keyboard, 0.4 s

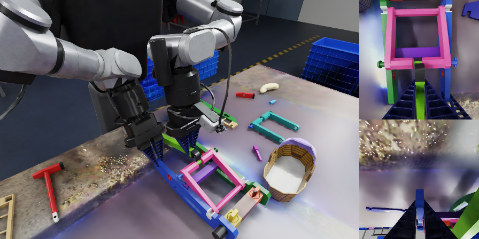R -63 493 440, 31 89 -34, 74 -1 67, 14. L 31 439 436, 17 96 -20, -75 -1 -66, 16. Camera 550, 0 60 80, 100 0 0

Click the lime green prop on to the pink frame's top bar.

R> x14 L> d2 f4 s1 x16
